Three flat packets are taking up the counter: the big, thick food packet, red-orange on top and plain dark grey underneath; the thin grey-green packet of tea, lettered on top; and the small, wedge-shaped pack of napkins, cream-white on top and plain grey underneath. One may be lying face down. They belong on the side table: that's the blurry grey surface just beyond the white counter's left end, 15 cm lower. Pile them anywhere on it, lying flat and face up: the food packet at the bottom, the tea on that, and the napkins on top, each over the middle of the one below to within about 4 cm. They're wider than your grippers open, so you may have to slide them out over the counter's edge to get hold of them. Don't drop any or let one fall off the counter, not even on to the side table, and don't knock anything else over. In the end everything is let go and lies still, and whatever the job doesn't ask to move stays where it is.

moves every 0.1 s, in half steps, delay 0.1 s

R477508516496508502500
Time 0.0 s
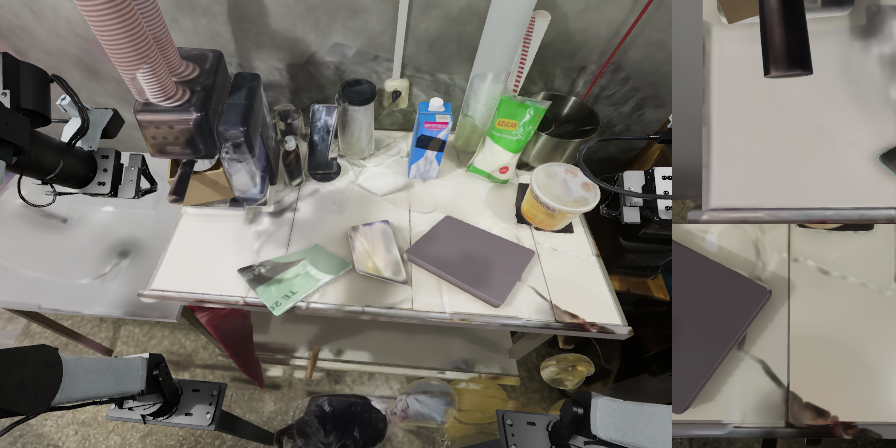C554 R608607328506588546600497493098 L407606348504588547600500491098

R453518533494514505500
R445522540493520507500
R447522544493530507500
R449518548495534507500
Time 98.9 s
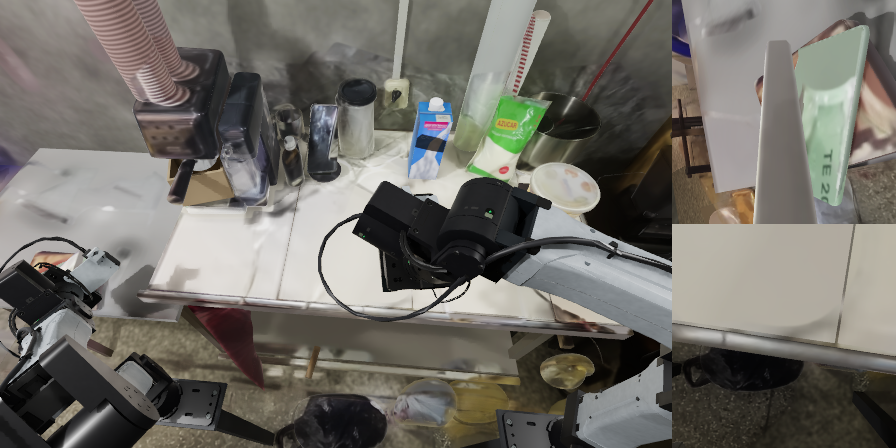C554 R524625315497590542600500507063 L354658331444553564550583476007

L451534497513520485500
L474516506512520489500
L466498513517524493500
L454494514520524492500
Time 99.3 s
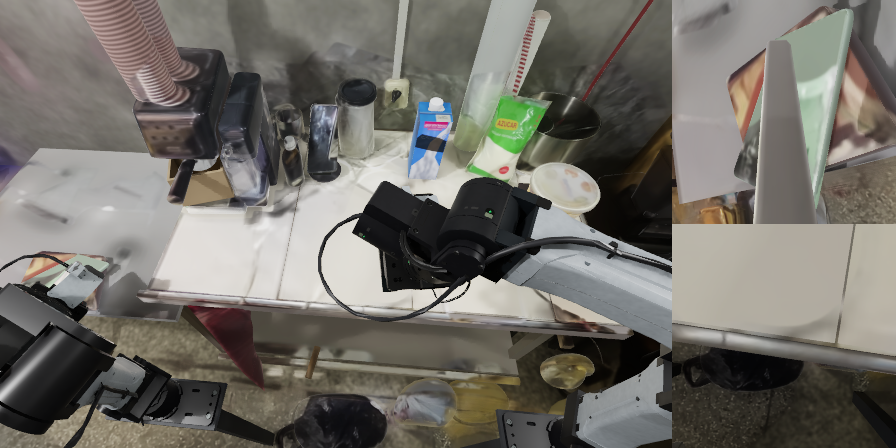C554 R524625315497590542600500507063 L346666328451555567558579477007

L437504507520522489500
L462496512517522493500
L462494512519522494500
L451496510520522492500
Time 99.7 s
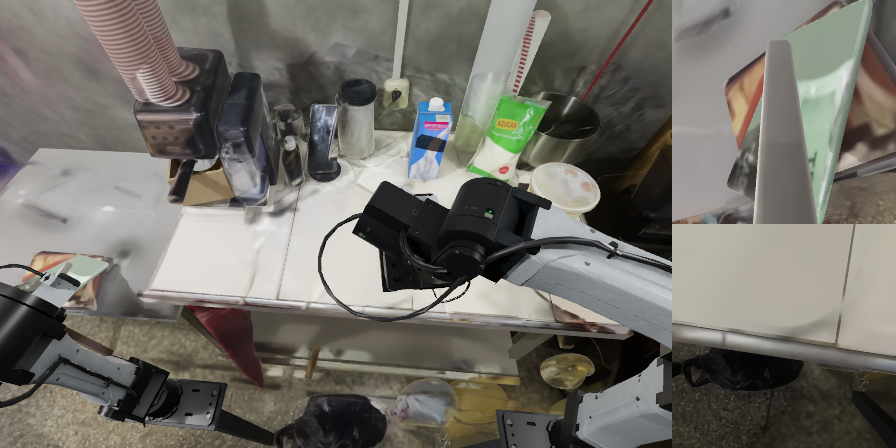C554 R524625315497590542600500507063 L335669327458554573562576480007

L442506503518522488500
L464502506516520492500
L471496509516520494500
L476494510515518493500
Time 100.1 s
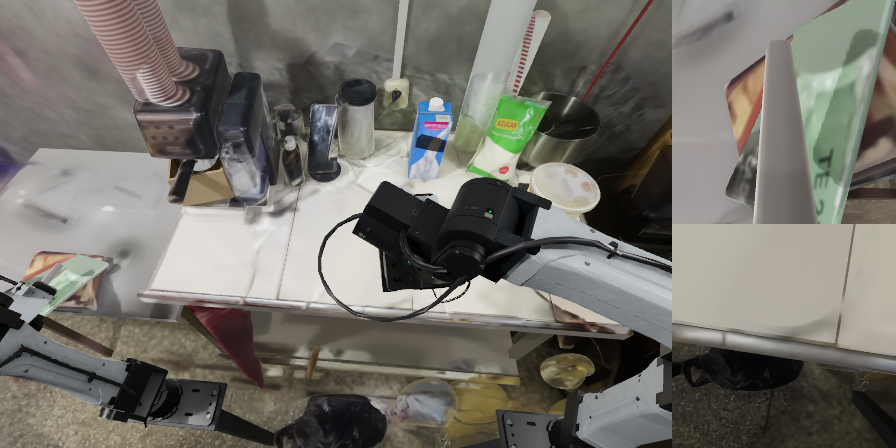C554 R524625315497590542600500507063 L325672326465553577566573481007

L474496506513516492500
L481494506513514495500
L485490507512514496500
L491490509510512497500
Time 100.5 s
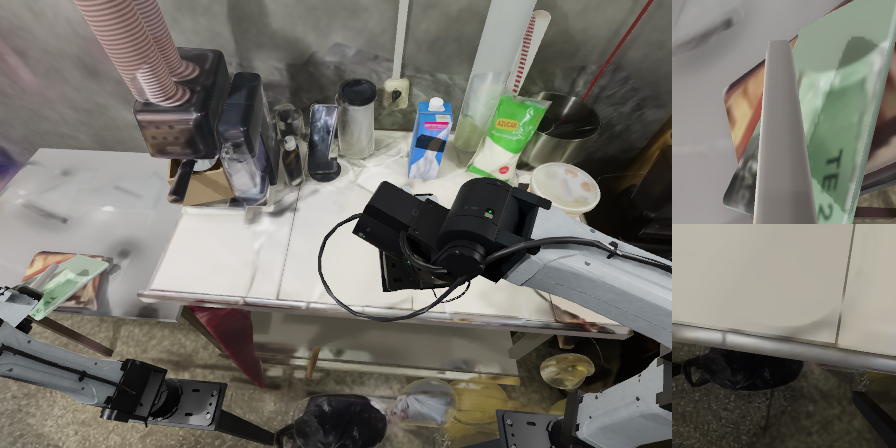C554 R524625315497590542600500507063 L319674325471551581569570480007

L493490507510510497500
L493490507511510498500
L494494505510510497500
L495494507511510495500
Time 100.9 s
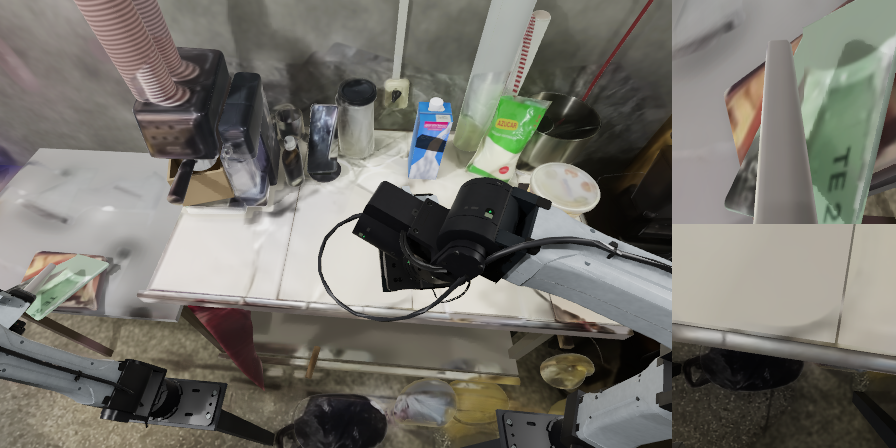C554 R524625315497590542600500507063 L316674325474551582569569480007

L499490509510508497500
L503488510508508499500
L509486509508506499500
L509488509508506499500
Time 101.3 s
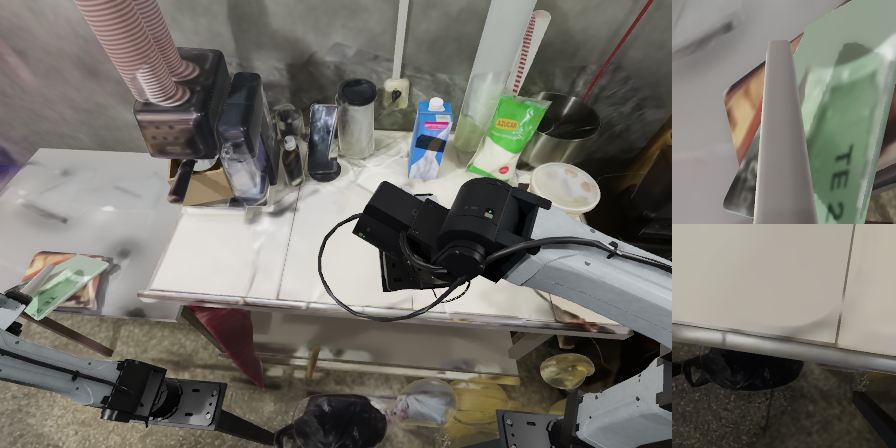C554 R524625315497590542600500507063 L315675325475550583570569479007

L509488509508506499500
L509488509507506497500
L507490507506504499500
L504492505
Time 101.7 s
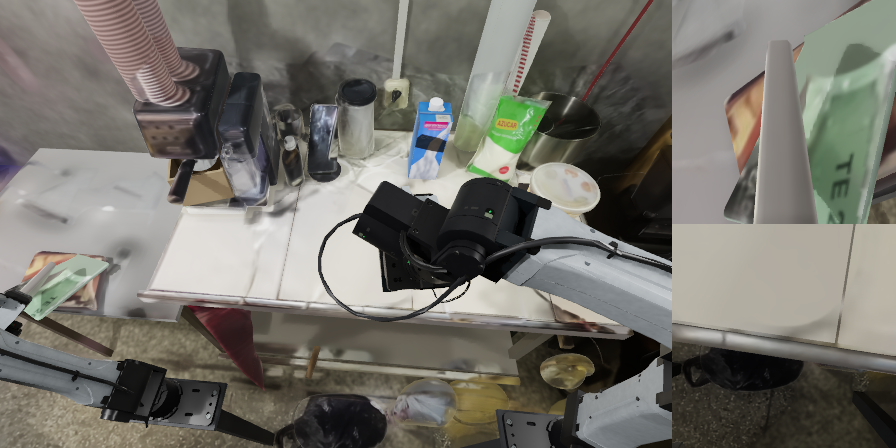C554 R524625315497590542600500507063 L315674326477549584570568480007

L503494502
L502496501
hold
hold
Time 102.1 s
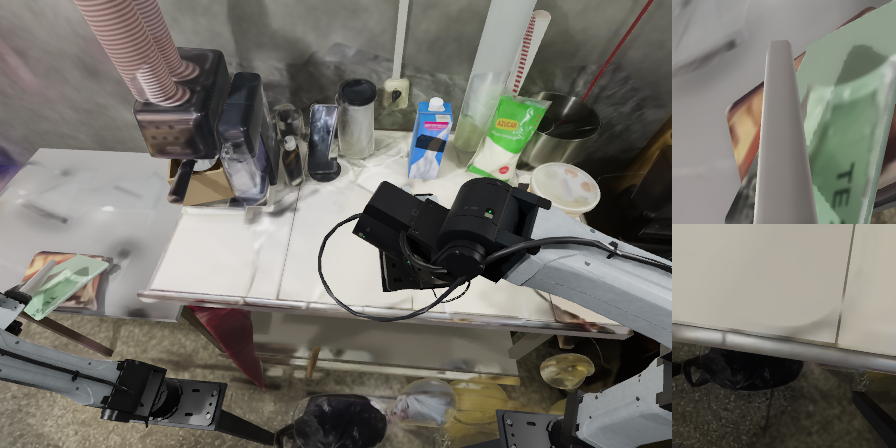C554 R524625315497590542600500507063 L316674326478548585570568480007

hold
L495516507505510513500
L492532514510518524500
L496554519514526529500
L498560520515528530500
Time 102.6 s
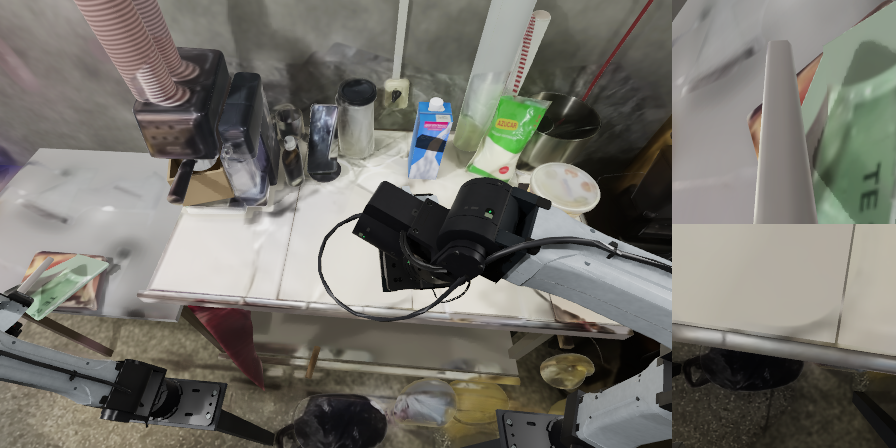C554 R524625315497590542600500507063 L314676327478542588561576479006

L496554524516528536500
L494548525520528538500
L497550525519528535500
L502552526520528534500
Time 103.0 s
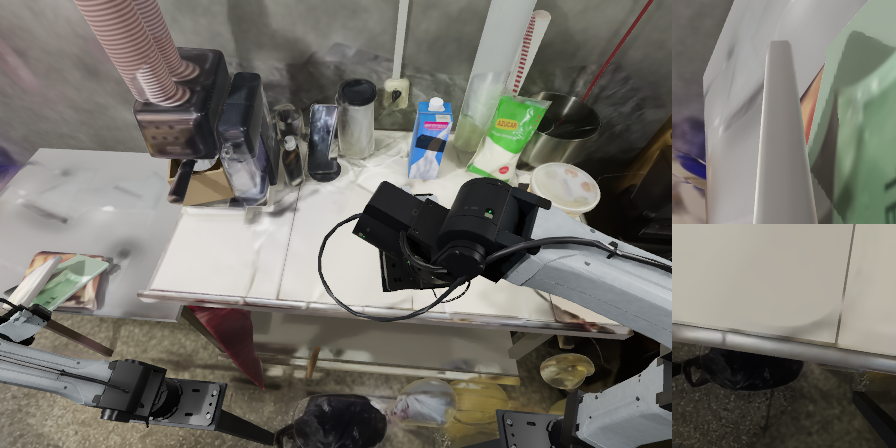C554 R524625315497590542600500507063 L311685331482530594540589480006

L502556528520526534500
L503560527521526532500
L508566523520522524500
L512564521515520513500
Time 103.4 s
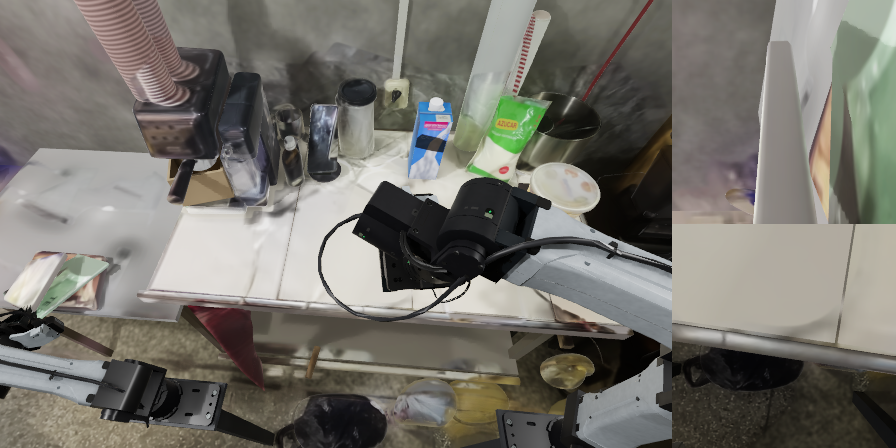C554 R524625315497590542600500507063 L308693333487514598512598487006

L516558519510518502500
L513544519509514501500
L511536515507510500500
L512538514503508492500
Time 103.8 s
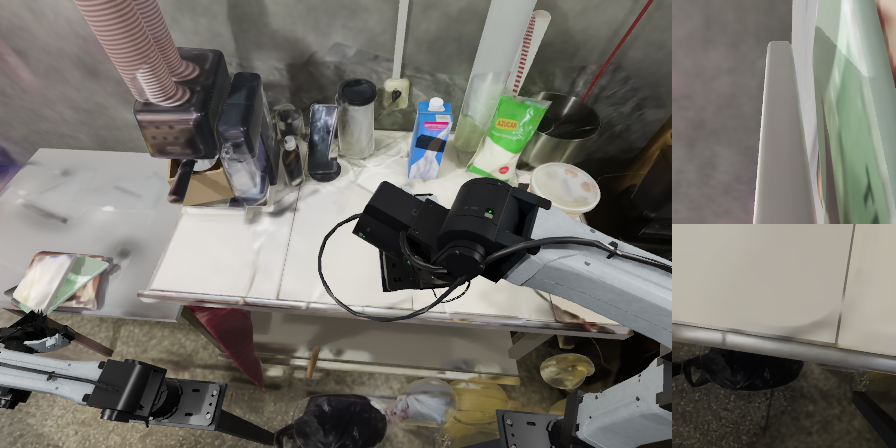C554 R524625315497590542600500507063 L308700335494506600500600494006

L514538512501506488500
L511532512501506491500
L509532511502504494500
L511534512500504493500
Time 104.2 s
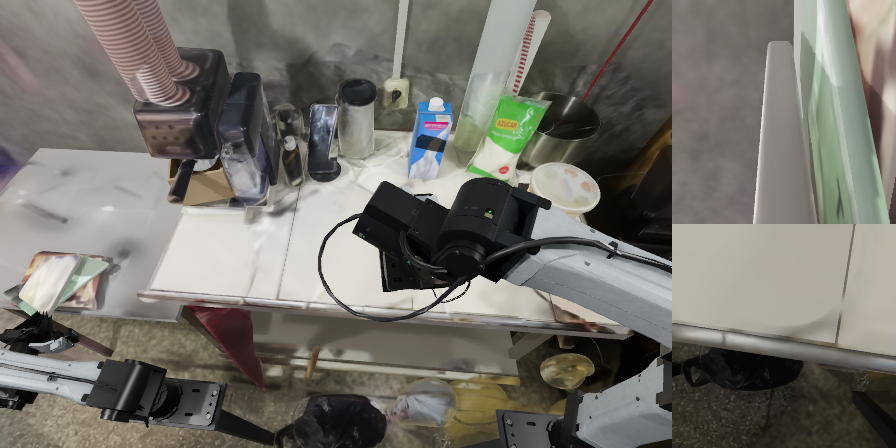C554 R524625315497590542600500507063 L308703335498504600498600496006

L511534512500504490500
L509526511499502492500
L508520510499502492500
L509518509499500492500
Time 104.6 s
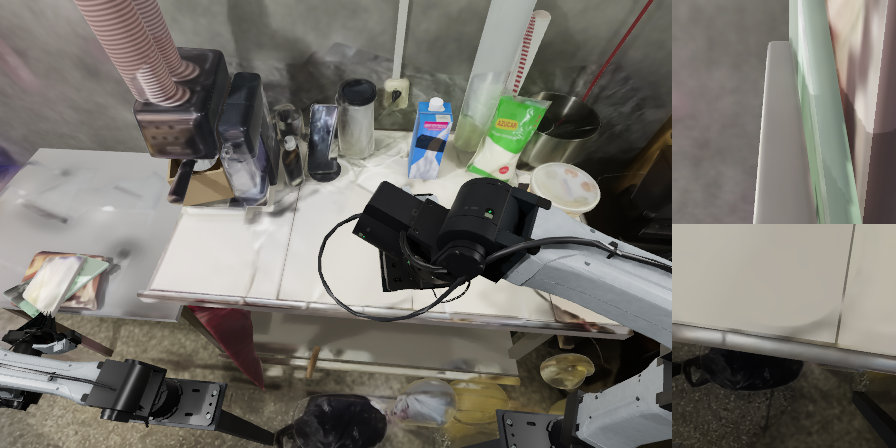C554 R524625315497590542600500507063 L308705336500503600498600497006

L509518509500500493500
L509518509499500492500
L509520509498500489500
L506514509499498492500
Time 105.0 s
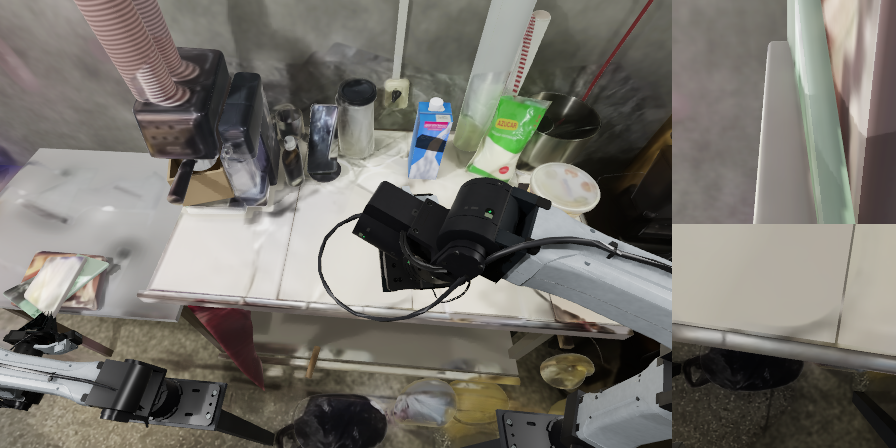C554 R524625315497590542600500507063 L309706336500503600499600497006

L504510505
L502510504
L500510503
L499508502
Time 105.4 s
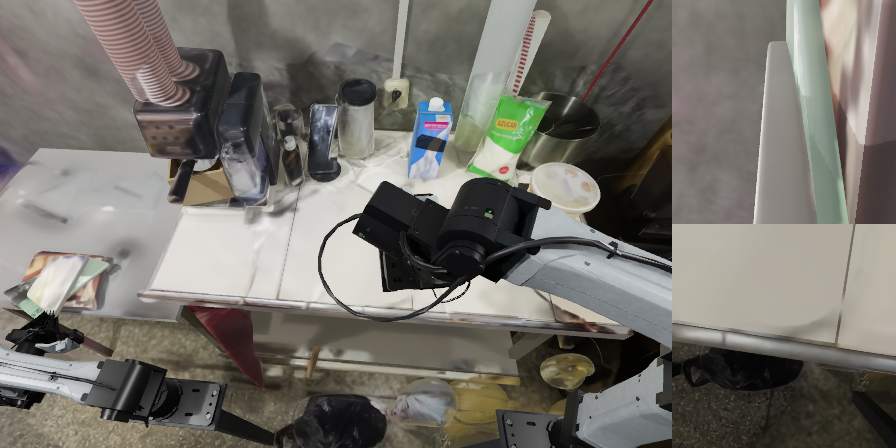C554 R524625315497590542600500507063 L309706337501503600500600497007

L500508500
L502508501
L502508501
L502506501
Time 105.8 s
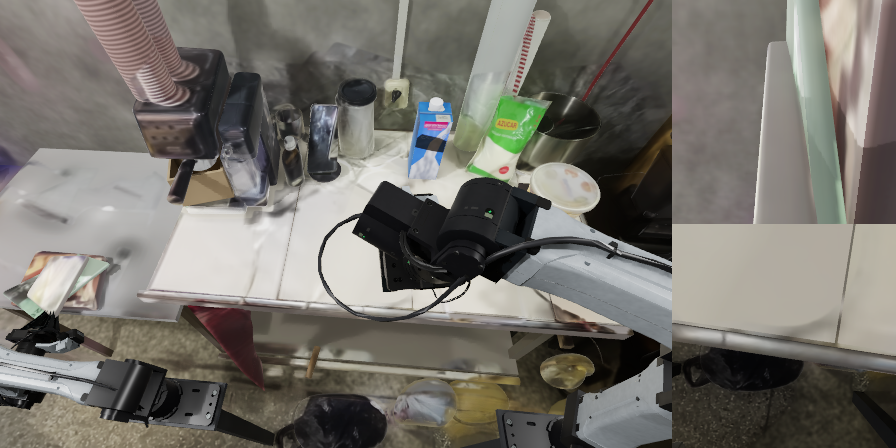C554 R524625315497590542600500507063 L309707337501503600500600497007

L500506500
L500506500
L500506500
L500506500
L500504500
L500504500498500499540
L500504500498500499540
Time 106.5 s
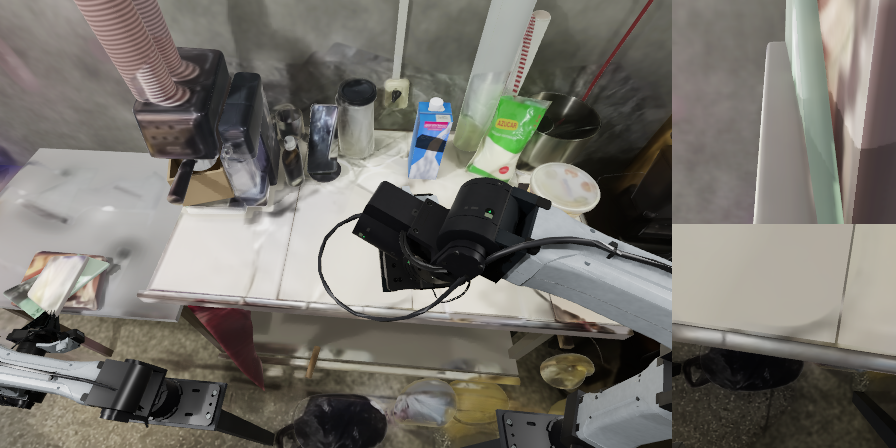C554 R524625315497590542600500507063 L310707337501503600501600497007

L501492498501502508537
L496478495504504512517
L499482494503504507508
L499486494
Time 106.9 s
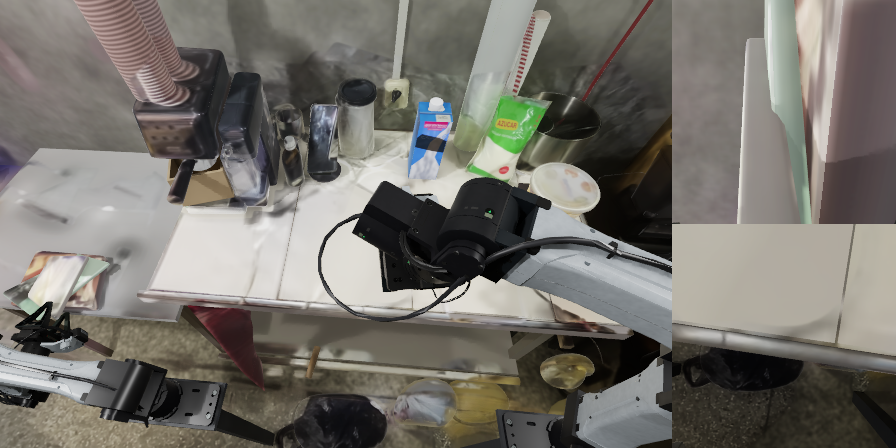C554 R524625315497590542600500507063 L310709337498505600503600495061

L500486497502504504500
L498484499502504504500
L498486499
L496486499
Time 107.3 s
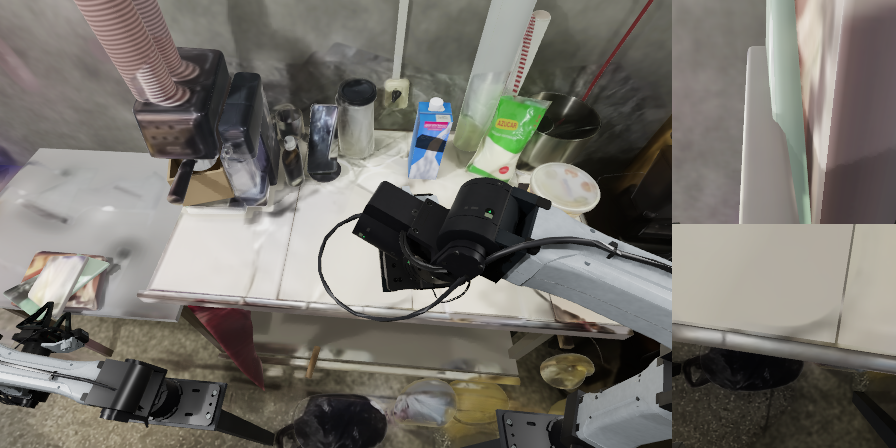C554 R524625315497590542600500507063 L311709337500504600503600496061

L495488487499496504500
L493488475499492504500
L489490456499488504500
L486492444500484503500
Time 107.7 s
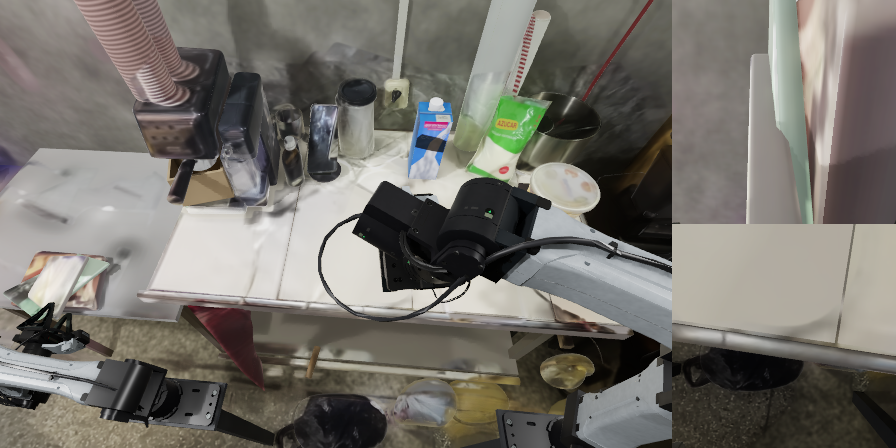C554 R524625315497590542600500507063 L312709336500504600504600496061

L486490434501480506500
L486492429500478503500
L489456439501476491500
L490418449502476484500
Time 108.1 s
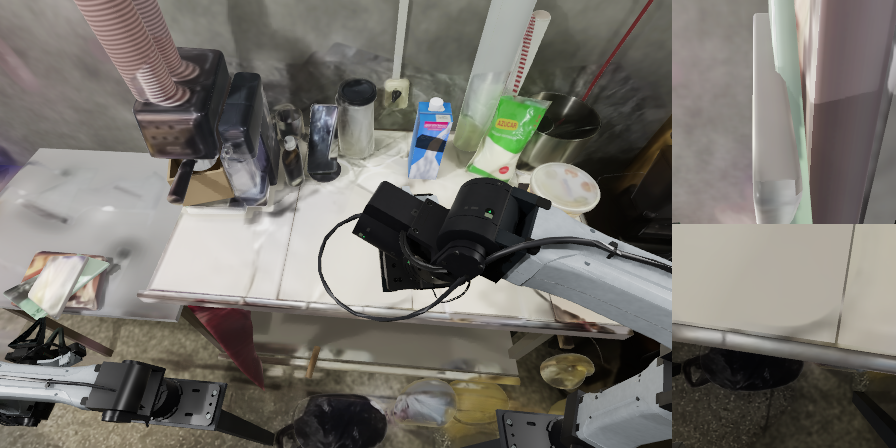C554 R524625315497590542600500507063 L311708325490504599501600496061

L486408471497480476500
L484420484491482474500
L490442493487484474500
L495454497482484480500
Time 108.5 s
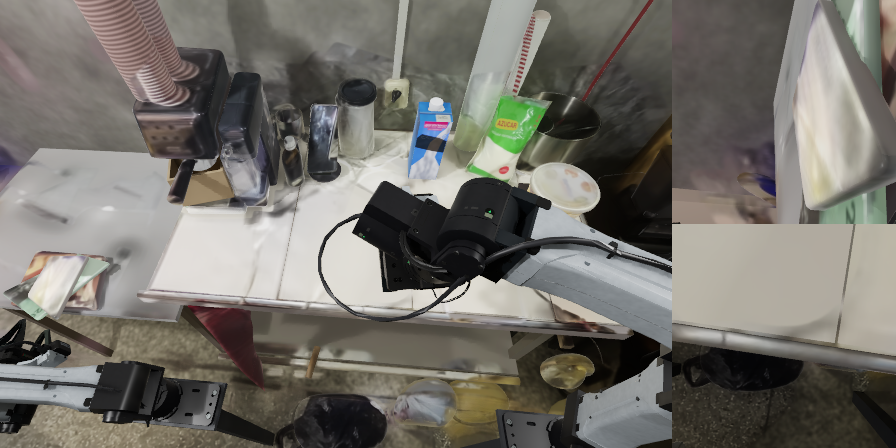C554 R524625315497590542600500507063 L312696321483508598521598496061

L496458502478486482500
L498460506475486480500
L497462508475488480500
L501464513473488479500
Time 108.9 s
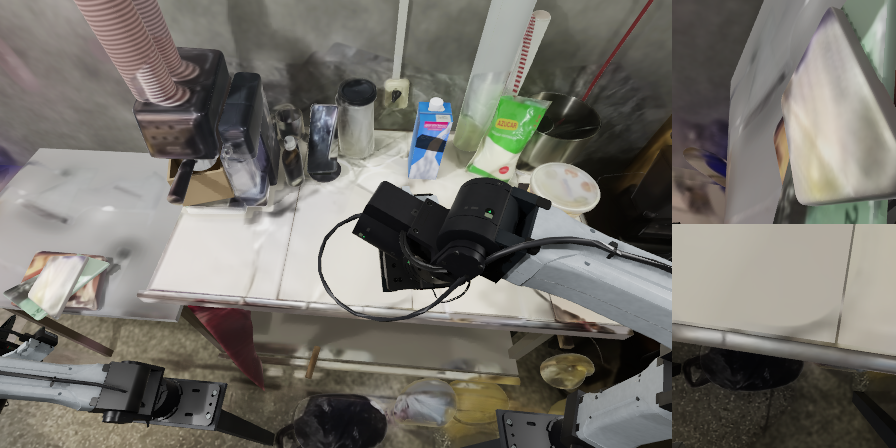C554 R524625315497590542600500507063 L314688321480521596541590489061

L504468512474486474500
L505468511475484473500
L498482506481488482500
L496496502488490489500
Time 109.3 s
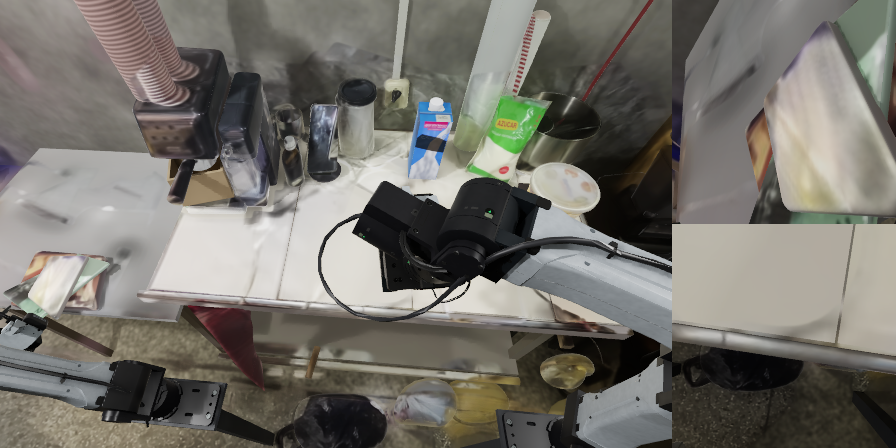C554 R524625315497590542600500507063 L316681323480535592555582481062

L496508499493494495500
L497508500496496495500
L498504503
L498504503
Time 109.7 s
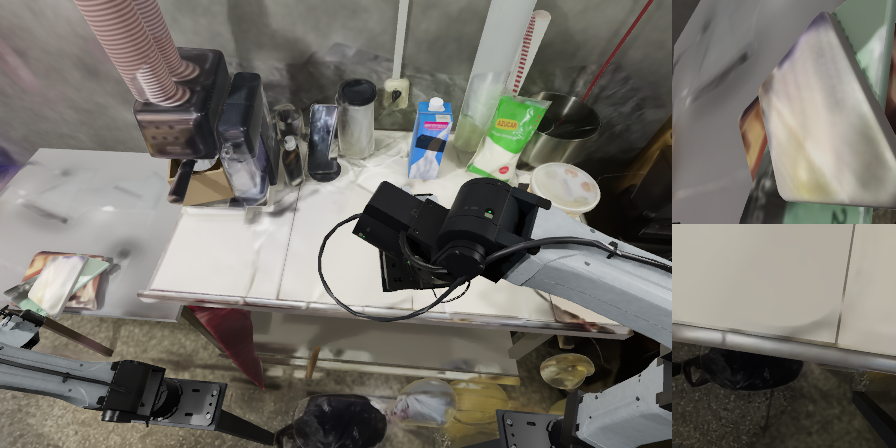C554 R524625315497590542600500507063 L316681322479538590557580480062

L500502503
L499502502
hold
hold
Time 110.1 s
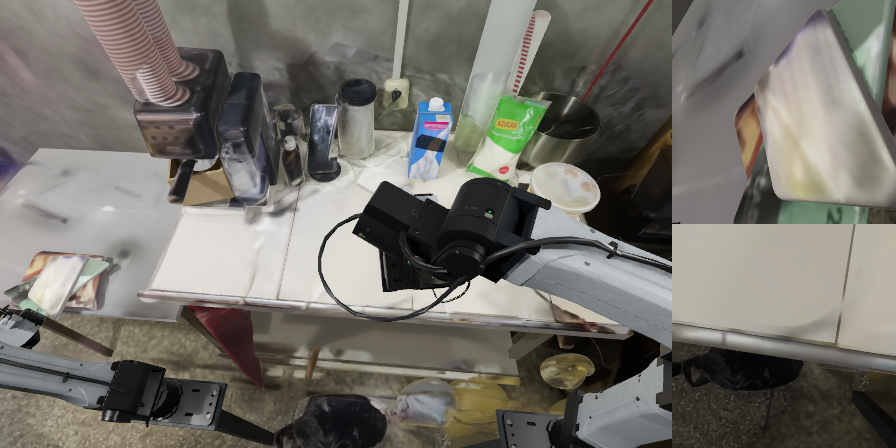C554 R524625315497590542600500507063 L316682323478539590558579480062

hold
hold
hold
hold
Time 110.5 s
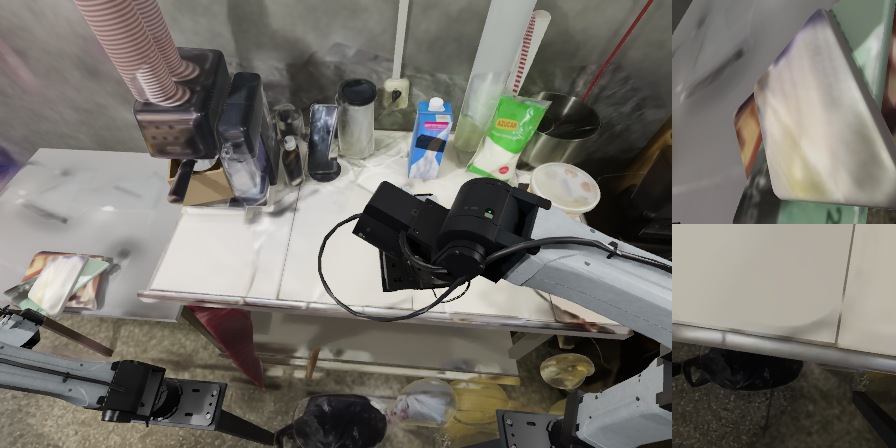C554 R524625315497590542600500507063 L316682323478539590558579480062

hold
hold
hold
hold
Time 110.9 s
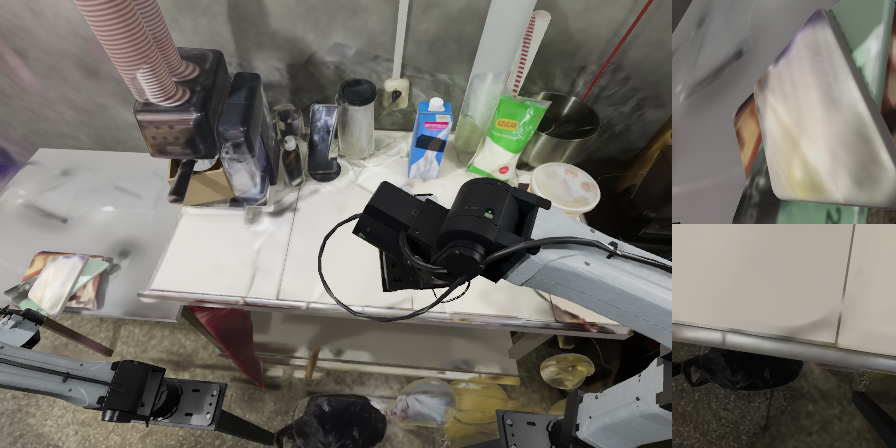C554 R524625315497590542600500507063 L316682323478539590558579480062

hold
hold
